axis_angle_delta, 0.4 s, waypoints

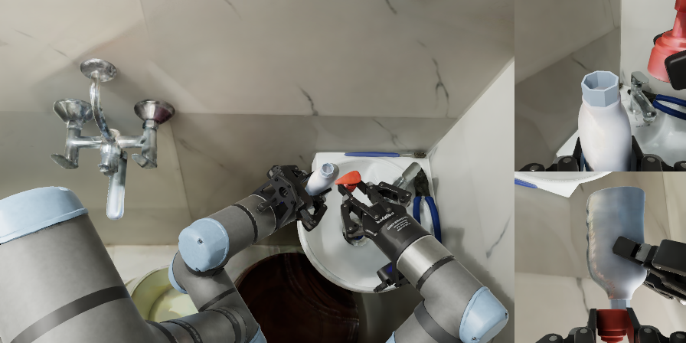R 490 -115 235, 69 61 -39, -66 75 0, 29. L 515 -68 157, 66 -60 -46, -70 -72 -6, 41. Camera 149 35 1051, 38 2 -93, 19 -98 6

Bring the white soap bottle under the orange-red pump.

right gripper: 0.0
left position: -2.3 -4.1 -4.2; rotation: 0.06 -0.16 -0.99 5.3; gripper: 0.1
